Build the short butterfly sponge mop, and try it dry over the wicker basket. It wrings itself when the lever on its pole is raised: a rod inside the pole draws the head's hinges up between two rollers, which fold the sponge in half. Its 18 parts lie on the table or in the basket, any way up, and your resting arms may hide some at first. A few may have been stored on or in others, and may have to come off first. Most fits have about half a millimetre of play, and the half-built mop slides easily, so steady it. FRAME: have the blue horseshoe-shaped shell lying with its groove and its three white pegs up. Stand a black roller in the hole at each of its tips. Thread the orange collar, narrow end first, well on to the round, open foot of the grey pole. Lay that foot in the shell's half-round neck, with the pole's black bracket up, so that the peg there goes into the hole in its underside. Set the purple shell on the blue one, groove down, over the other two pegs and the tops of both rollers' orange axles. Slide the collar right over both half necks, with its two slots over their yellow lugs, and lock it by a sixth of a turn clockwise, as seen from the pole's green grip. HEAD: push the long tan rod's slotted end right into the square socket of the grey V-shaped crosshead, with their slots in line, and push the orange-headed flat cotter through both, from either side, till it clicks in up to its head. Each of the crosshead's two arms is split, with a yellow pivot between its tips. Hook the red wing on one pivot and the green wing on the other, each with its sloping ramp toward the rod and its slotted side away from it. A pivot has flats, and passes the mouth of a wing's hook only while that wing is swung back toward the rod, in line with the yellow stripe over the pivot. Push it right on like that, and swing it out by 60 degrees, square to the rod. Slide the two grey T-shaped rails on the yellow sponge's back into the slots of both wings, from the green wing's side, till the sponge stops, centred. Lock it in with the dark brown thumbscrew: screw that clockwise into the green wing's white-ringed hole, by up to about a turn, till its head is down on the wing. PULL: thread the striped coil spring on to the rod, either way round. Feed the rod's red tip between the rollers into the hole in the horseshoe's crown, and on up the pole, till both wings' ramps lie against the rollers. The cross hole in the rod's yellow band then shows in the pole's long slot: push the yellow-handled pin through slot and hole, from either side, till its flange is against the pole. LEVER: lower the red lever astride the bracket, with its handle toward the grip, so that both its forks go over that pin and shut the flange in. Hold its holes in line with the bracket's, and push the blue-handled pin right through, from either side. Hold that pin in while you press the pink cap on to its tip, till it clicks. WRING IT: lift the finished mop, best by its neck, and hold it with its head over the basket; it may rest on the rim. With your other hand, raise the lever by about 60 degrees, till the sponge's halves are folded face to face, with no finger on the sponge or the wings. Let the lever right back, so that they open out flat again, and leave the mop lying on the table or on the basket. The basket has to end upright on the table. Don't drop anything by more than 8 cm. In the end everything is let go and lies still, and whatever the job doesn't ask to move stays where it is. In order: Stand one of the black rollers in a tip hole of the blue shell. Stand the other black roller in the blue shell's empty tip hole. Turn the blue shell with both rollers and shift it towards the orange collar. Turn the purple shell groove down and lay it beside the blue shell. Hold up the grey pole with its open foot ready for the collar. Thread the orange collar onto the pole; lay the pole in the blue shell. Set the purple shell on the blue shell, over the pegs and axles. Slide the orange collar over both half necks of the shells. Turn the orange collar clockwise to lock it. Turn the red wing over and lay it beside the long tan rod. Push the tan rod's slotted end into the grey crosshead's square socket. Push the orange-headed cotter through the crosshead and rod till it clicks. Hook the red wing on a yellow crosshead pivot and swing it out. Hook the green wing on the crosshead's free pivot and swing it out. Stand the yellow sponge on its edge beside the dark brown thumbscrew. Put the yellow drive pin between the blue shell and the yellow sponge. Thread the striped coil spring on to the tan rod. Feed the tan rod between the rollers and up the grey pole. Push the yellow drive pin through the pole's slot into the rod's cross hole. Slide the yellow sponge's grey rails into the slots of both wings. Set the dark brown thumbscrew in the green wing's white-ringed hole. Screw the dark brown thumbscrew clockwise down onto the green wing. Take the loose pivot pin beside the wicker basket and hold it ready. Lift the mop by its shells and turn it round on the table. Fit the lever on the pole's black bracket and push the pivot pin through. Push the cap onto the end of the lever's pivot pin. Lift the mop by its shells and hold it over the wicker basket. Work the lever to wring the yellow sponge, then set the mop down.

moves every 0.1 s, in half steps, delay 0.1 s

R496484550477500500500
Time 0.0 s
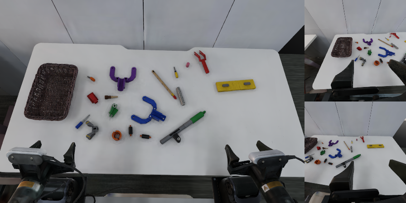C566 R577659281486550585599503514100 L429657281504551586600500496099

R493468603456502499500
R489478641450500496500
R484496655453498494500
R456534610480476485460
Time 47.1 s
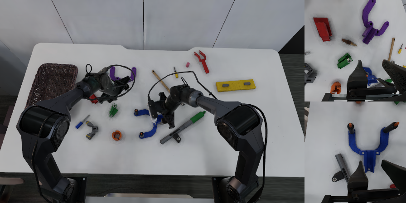C566 R514716327475596491474502596056 L469705352521593529580467549062

L489506585545558553500
L491524587540560552500
L493540586536564553500
L501528562525544535500
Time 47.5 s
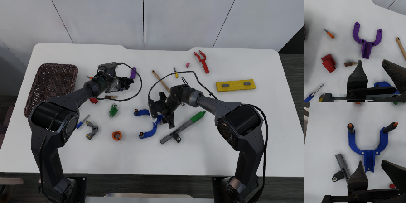C566 R514716327475596491474502596056 L465709363505590544598488514062

L508510537517524516500
L514494521511510501500
L517488516508504498500
L516490514507504496500
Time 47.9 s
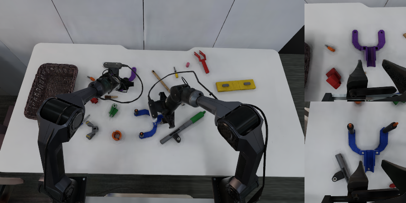C566 R514716327475596491474502596056 L463713367501587549600499500062

L514490513505504497500
L513492511506502499500
L508496506
L505500503
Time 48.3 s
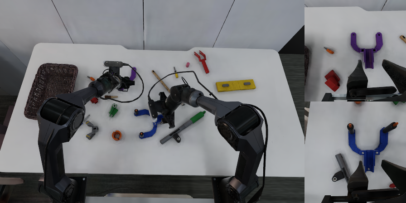C566 R514716327475596491474502596056 L465712369502586551600498498062

hold
hold
hold
hold
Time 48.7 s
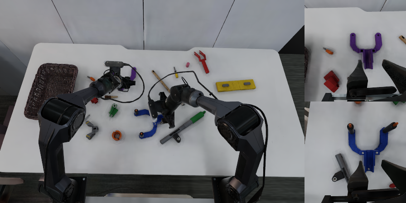C566 R514716327475596491474502596056 L465712369502586551600498498062

hold
L500520508
L499536513498500500500
L500542515
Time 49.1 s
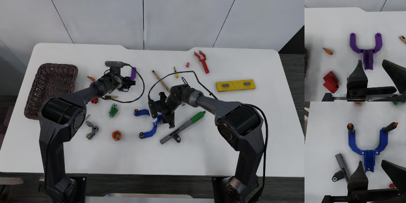C566 R514716327475596491474502596056 L466714370502586551600498498062

L497538513
L498528515
L498522515
L495514512
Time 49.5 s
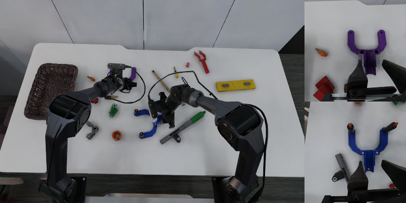C566 R514716327475596491474502596056 L466720371502586550600499498062

L494512510
L494512510
L495514512
L495516512
